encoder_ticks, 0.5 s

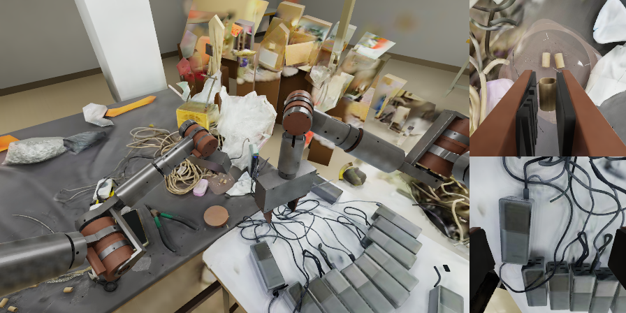R joints -19 77 32 -85 67 113 48, 520 -125 178, 0 0 -100, 44 -90 0, 72. L joints -137 -106 122 -61 -4 84 -23, 767 67 102, 38 -18 -91, -42 -91 0, 11. Torso joints 503. Base. Camera 152 0 691, 76 -1 -65, -2 -100 -1
1829,2929,2415,1085,2815,3330,2597,72,492,844,3432,1355,1998,3001,1781,11,503,0,0,2048

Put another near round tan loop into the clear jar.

1829,2929,2415,1085,2815,3330,2597,72,477,866,3495,1418,1944,2931,1746,0,503,0,0,2048
